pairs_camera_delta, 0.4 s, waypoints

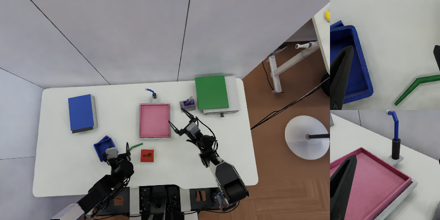R 56 30 814, -69 -71 16, 73 -67 14, 84. L -229 181 847, -16 -65 74, 98 -20 3, 81. Camera 960, -1 -20 -98

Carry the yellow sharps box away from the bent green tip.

R: position x=+0 y=+0 z=+0 rotation rx=+0.0 ry=+0.0 rz=+0.0 grip=+1 | L: position x=+140 y=+51 z=-27 rotation rx=-1.9 ry=+2.9 rz=+12.7 grip=+7
